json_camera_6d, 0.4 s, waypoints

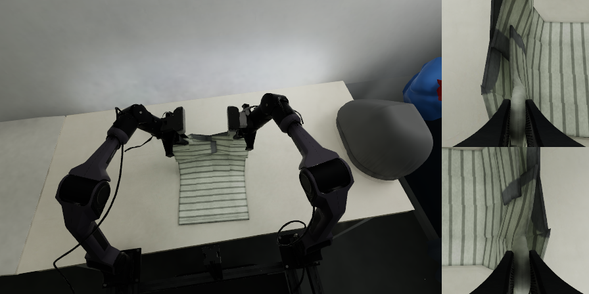R 56 -44 892, -44 34 83, -4 -93 36, 12. L -130 -24 896, 58 30 76, 9 90 -42, 12. Camera 968, -2 -51 -86
{"right": {"position": [0.056, -0.044, 0.892], "rotation": [-0.897, -0.124, -0.425, -0.041, -0.932, 0.359], "gripper": 0.012}, "left": {"position": [-0.130, -0.024, 0.896], "rotation": [0.808, -0.314, -0.498, 0.091, 0.902, -0.422], "gripper": 0.012}}

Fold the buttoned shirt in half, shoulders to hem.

{"right": {"position": [0.056, 0.051, 0.855], "rotation": [-0.901, -0.212, -0.377, -0.022, -0.848, 0.529], "gripper": 0.000}, "left": {"position": [-0.123, 0.066, 0.854], "rotation": [0.788, -0.423, -0.448, 0.086, 0.795, -0.600], "gripper": 0.000}}
